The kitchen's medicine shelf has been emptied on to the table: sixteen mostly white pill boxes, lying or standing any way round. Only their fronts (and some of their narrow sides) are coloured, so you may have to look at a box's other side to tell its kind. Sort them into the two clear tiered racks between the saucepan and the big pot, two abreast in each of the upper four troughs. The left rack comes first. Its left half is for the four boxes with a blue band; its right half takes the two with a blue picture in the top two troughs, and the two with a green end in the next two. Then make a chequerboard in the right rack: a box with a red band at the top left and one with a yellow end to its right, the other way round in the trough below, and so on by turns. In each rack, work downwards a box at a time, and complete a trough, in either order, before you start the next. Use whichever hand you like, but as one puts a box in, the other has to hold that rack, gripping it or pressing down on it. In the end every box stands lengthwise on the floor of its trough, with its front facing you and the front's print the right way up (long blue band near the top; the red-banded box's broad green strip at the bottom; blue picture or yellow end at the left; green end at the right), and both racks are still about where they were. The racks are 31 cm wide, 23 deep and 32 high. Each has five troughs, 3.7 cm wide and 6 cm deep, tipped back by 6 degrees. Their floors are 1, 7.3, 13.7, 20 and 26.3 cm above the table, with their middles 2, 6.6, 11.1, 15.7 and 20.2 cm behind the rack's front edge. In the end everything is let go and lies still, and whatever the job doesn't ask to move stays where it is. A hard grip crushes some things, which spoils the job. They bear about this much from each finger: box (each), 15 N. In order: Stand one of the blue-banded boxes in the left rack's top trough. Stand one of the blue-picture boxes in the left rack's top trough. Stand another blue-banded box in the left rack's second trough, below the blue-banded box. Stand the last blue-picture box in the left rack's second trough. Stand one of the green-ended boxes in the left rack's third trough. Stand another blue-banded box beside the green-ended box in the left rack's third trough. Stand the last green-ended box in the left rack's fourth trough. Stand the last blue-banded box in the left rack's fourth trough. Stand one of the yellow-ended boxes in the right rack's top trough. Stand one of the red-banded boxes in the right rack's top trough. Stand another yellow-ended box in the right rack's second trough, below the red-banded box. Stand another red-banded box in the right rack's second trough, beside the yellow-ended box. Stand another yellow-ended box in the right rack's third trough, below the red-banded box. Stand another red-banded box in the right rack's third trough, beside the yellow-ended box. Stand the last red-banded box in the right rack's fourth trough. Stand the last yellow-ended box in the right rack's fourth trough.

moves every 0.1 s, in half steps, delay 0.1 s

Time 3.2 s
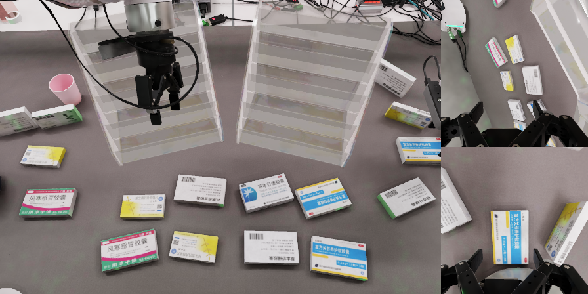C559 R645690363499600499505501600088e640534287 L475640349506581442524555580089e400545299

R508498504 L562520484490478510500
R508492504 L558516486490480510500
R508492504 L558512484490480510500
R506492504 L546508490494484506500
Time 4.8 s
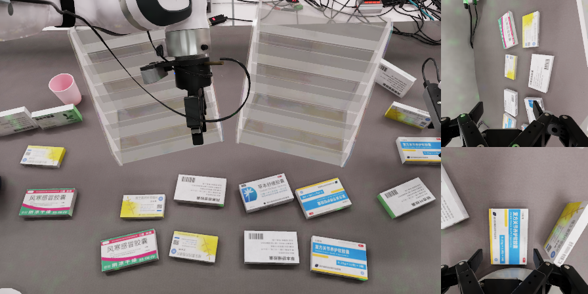C559 R646689364500600501502499600088e640535288 L490648342507577436501564577089e408553305

L516494500
L516494500
L514494500
L510496498
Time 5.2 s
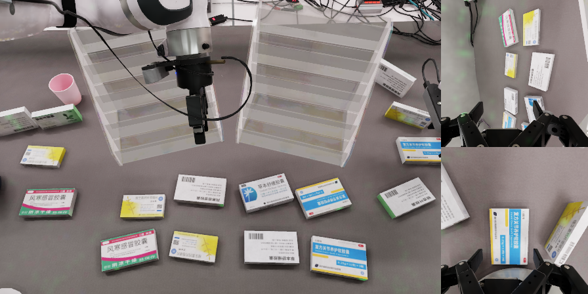C559 R646689364500600500502500600088e640535288 L491647342509576436500564576089e408553305

L504498498
hold
L498498498
L496498498
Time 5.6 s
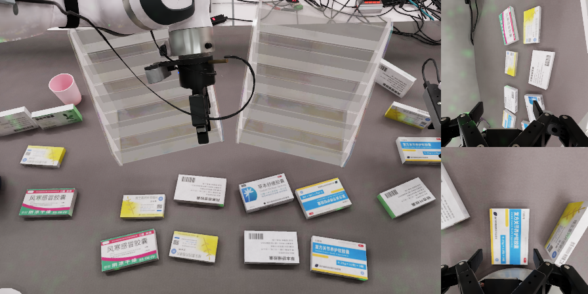C559 R646689364500600500502500600088e640535288 L492647342509576436500565576089e408554305

L496498498
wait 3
R496516500
R492530502
R492540502
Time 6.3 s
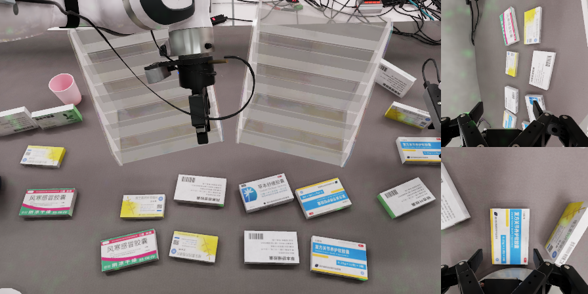C559 R645689363500600500502500600088e640535289 L492647342509576435500565576089e408554305

R494548506
R496550510
R498544512
R498540514
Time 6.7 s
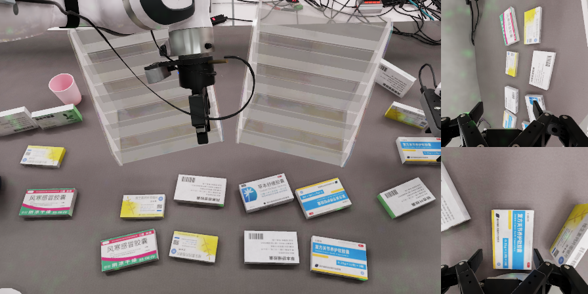C559 R645693362500600499502501600088e640536291 L492647342509576435500565576089e408554305

R498536516
R498536516
R498536518
R498538518
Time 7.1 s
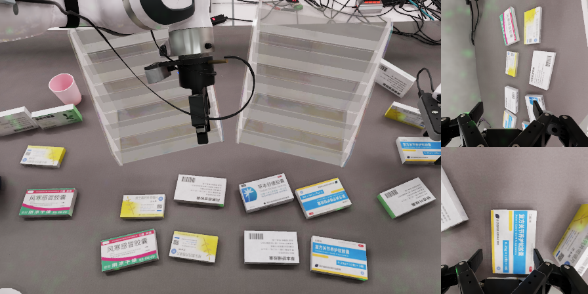C559 R645696362500600499502501600088e640537293 L492647342509576435500565576089e408554305

R498532518
R498528518
R498522520
R498520520
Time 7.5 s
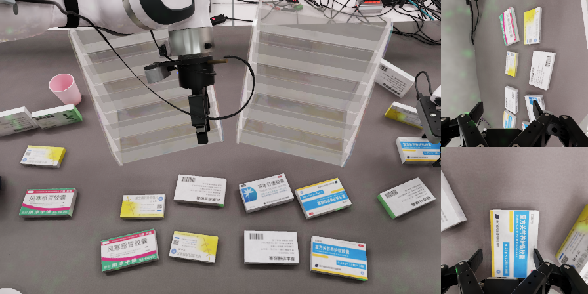C559 R645698361500600499502501600088e640538295 L492647342509576435500565576089e408554305

R498518522
R498518522
R496518518
R496516512
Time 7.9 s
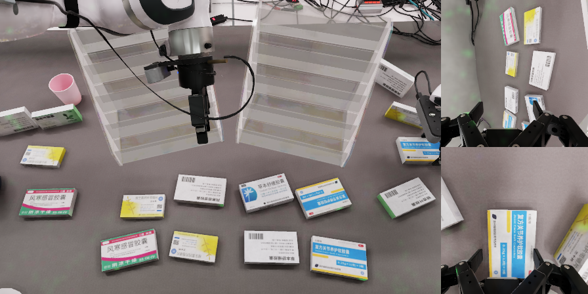C559 R645699363501600500502500600088e640539296 L492647342509576435500565576089e408554305

R496510508
R498504504
hold
R502494498
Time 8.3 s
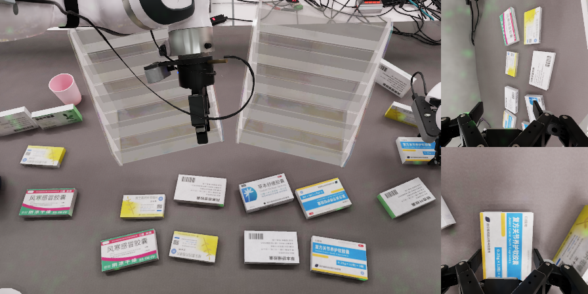C559 R644701364501600500502500600088e640540299 L492647342509576435500565576089e408554305

R502492496
R502494496
R500494496
R500494496
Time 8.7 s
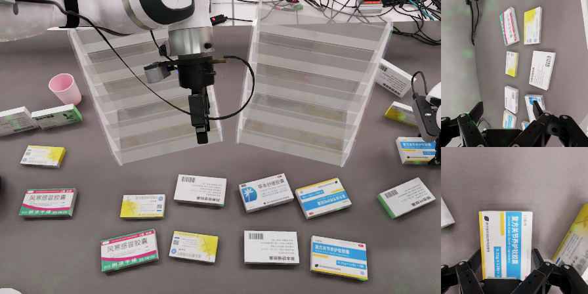C559 R645701364500600500503500600088e640540299 L492647342509576435500565576089e408554305

R498494496
R498494496
R498494496
R500494496
R500496494
R500498492
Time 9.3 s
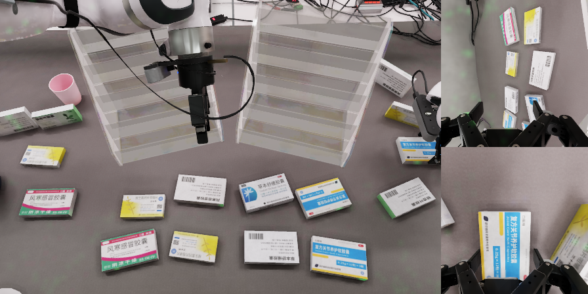C559 R645700365500600501503499600088e640540299 L492647342509576435500565576089e408554305

R500500492
R500500494
hold
hold
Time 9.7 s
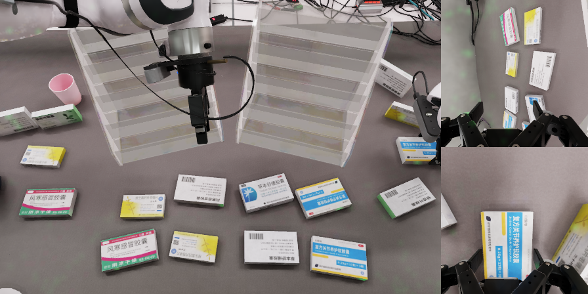C559 R645700364500600500503500600088e640540298 L492647342509576435500565576089e408554305

hold
hold
R500500500500500500485 L502500500502500500461
R500500500500500500485 L502500500502500500461
R500500500500500500485 L502500500502500500463
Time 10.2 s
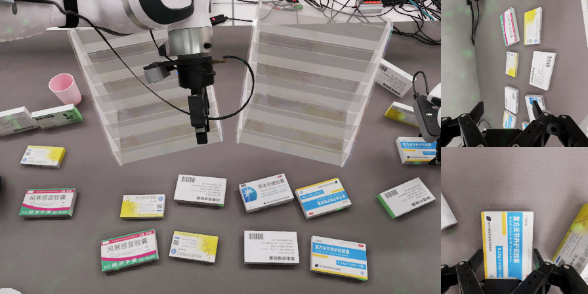C559 R645700364500600501503499600074e640540298 L492647342509576435500565576069e408553305

L502502500500500500482
hold
hold
hold
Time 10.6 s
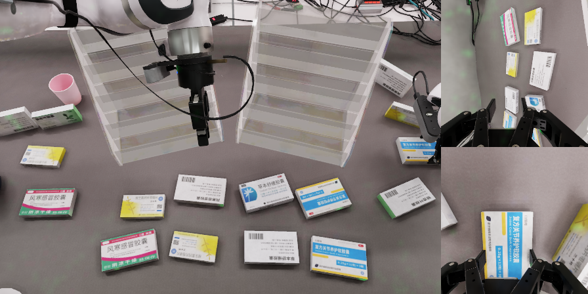C559 R645700364500600500503500600073e640539297 L491647342509576435500565576050e408553305

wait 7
R500478500
R500456500
R488430494
R476410488
R472412484
R454418472
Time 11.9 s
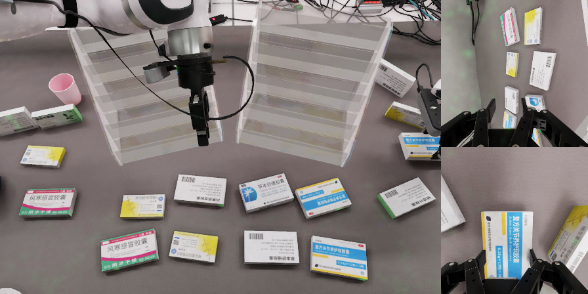C559 R643690363500600500502500600073e639536289 L492647342509576435500565576050e408553305

R442426462
R442440462
R436448460
R436452460
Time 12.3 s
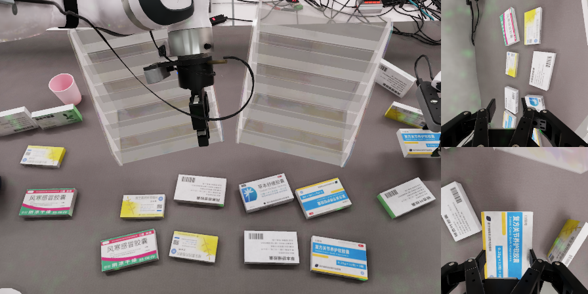C559 R635682359499600500501500600073e638532278 L492647342509576435500565576050e408553305

R430456458
R426458458
R422462458
R420464460
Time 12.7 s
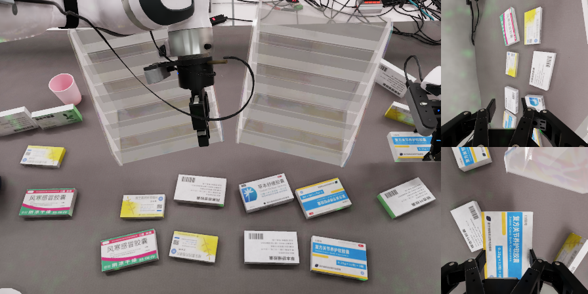C559 R623676352500600500501500600073e636529268 L492647342509576435500565576050e408553305

R418466464
R416468468
R414472472
R414474476
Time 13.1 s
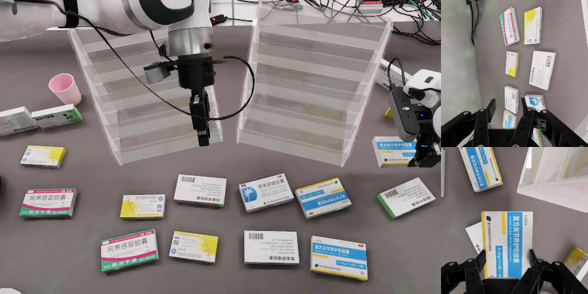C559 R610672347500600500501500600073e634529261 L492647342509576435500565576050e408554305

R412478478
R412480480
R410480484
R408480490
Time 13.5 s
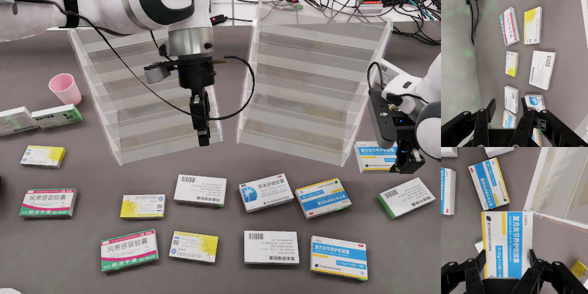C559 R597671342500600500501500600073e633529258 L492647342509576435500565576050e408554305

R404478494
R402480496
R398484498500506502500
R396490500498506502500
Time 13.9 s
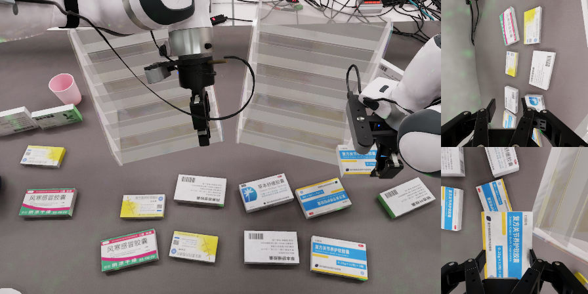C559 R586668339500600501501499600073e632529257 L492647342509576435500565576050e408554305

R394496502498506500500
R392500502496506500500
R390502504496504500500
R390504506
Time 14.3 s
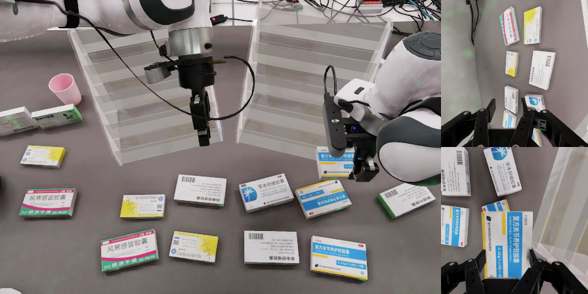C559 R571666336499600501502499600073e629529260 L492647342509576435500565576050e408554305

R392504506
R394504508
R394504508
R394504510
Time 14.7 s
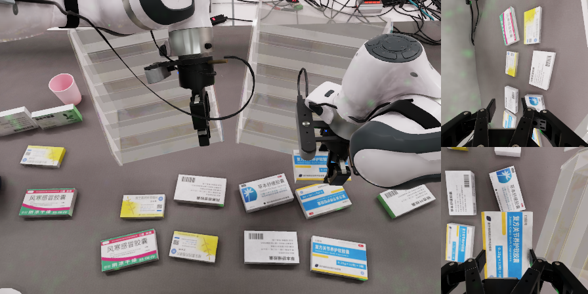C559 R556666334499600500502500600073e625530265 L492647342509576435500565576050e408554305

R394504510506504496500
R392504510512504498500
R392504510526502498500
R390502510538502498500
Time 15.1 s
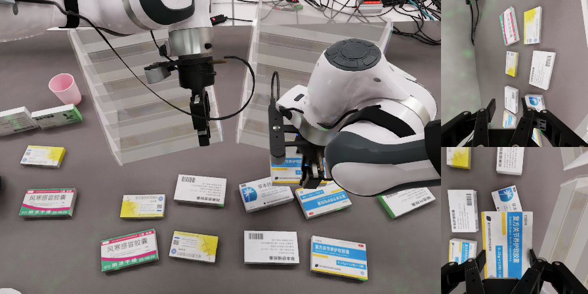C559 R543665333501600506502494600073e621531271 L492647342509576435500565576050e408554305

R386502508548502502500
R382500504550500504500
R380500504550500504500
R378498508548500506500
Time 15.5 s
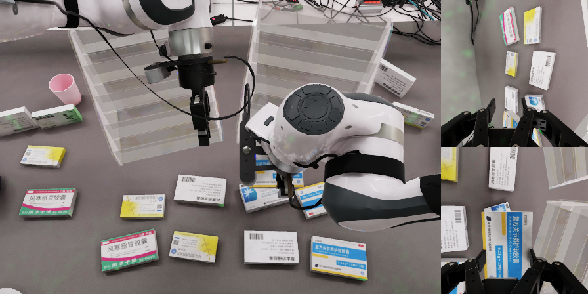C559 R530664332502595532500468595073e616533273 L492647342509576435500565576050e408554305

R380498514548500504500
R384496520548500502500
R408500522536502502500
R414500522532502504500
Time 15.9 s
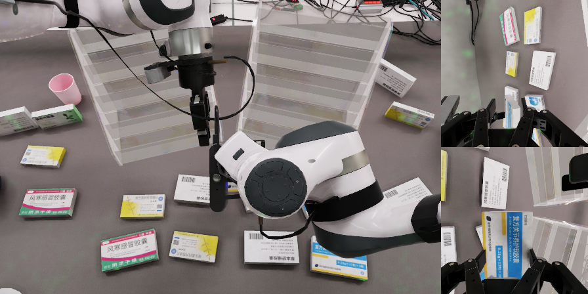C559 R517663331502585553499447585073e610536276 L492647342509576435500565576050e408554305

R420498526532502504500
R424496526532502506500
R430498522526500506500
R438496522524500506500
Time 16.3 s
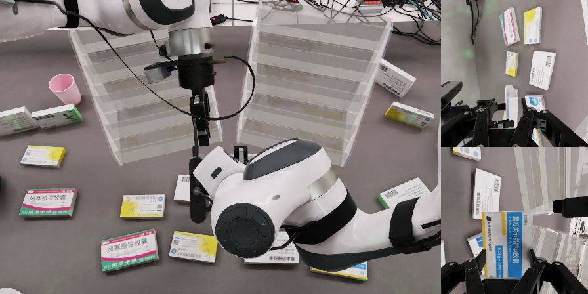C559 R510661332502577564499436577073e604539277 L492647342509576435500565576050e408554305

R446494526522500506500
R452492528522500506500
R454494526520500506500
R456494524520500506500
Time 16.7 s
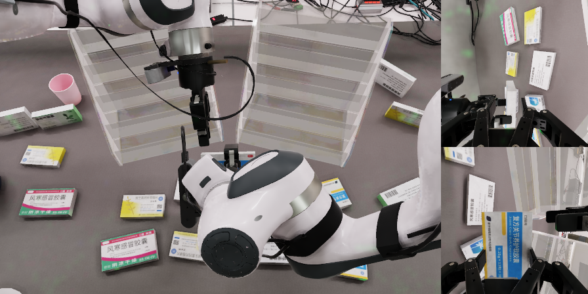C559 R506659333502571570498430571073e600541278 L492647342509576435500565576050e408554305

R454494522518500506500
R454494520518500506500
R458498518514500506500
R464502518512500508500
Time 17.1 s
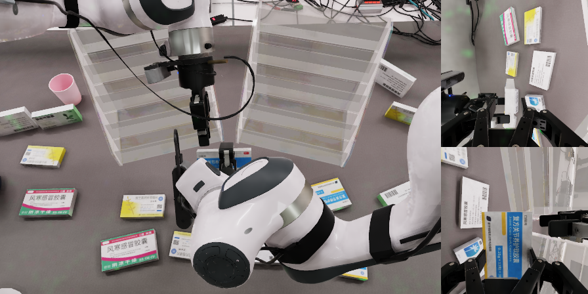C559 R504658334503567574497426567073e598542278 L492647342509576435500565576050e408554305

R468506516508500508500
R470506516508500508500
R470504516508500508500
R470504516508500508500
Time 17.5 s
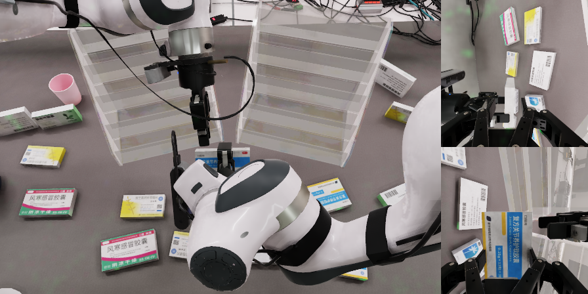C559 R503657335502566575498425566073e597542278 L492647342509576435500565576050e408554305

R474506512506500506500
R482506508
R490504504
hold
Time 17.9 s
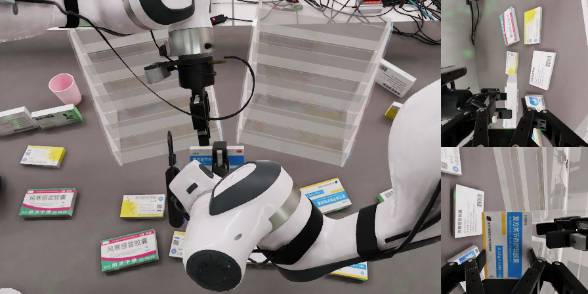C559 R500659336501564577500423564073e595544279 L492647342509576435500565576050e408554305

R502496500
R504494498
R504494498
R504494498
R504494498
R504494498
R504494500
R504496500
R506496498
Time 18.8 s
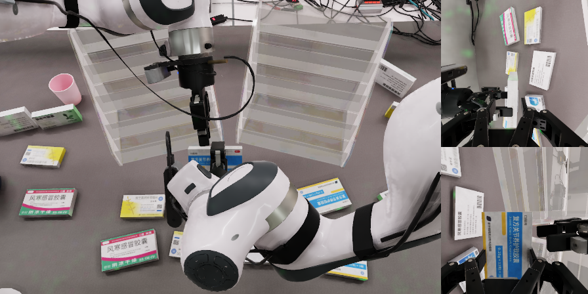C559 R499658336501564577500423564073e595544279 L492647342509576435500565576050e408554305

R506498498
R506500498
R506502498
R506502498
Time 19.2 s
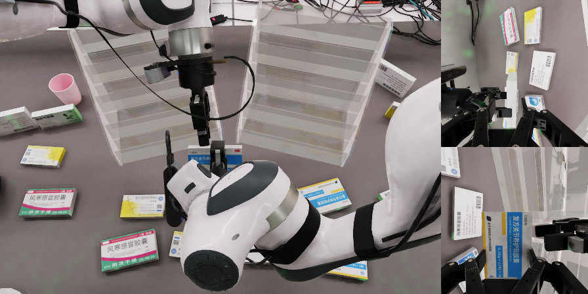C559 R499658336501564577500423564073e595544279 L492647342509576435500565576050e408554305

R504502498
hold
hold
hold
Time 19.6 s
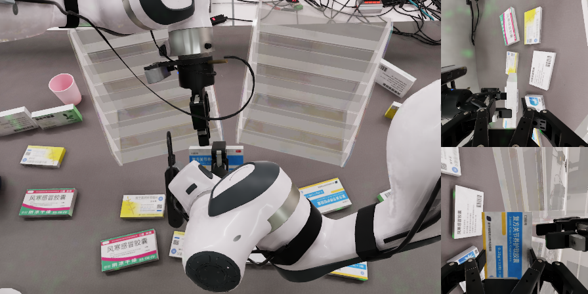C559 R500658336501564577500423564073e596544279 L492647342509576435500565576050e408554305

R498490504498498502500
R496480506498494504500
R496474514498494504500
R498472518498492504500
R498472524498494502500
R498474526498494500500
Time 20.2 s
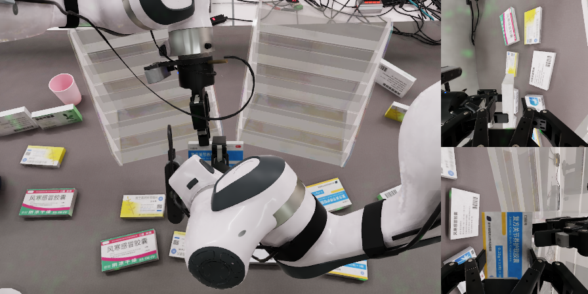C559 R500653338499563578501422563073e598542278 L492647342509576435500565576050e408554305

R496484520498494500500
R496496512496494500500
R496502506496494498500
R496506504496496498500
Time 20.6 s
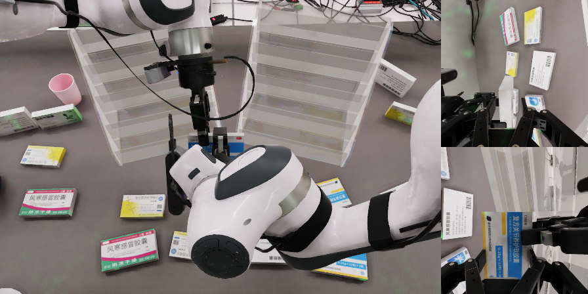C559 R500651340498563578501422563073e599541277 L492647342509576435500565576050e408554305

R494506502496496498500
R494506502
R494504504
R496504504
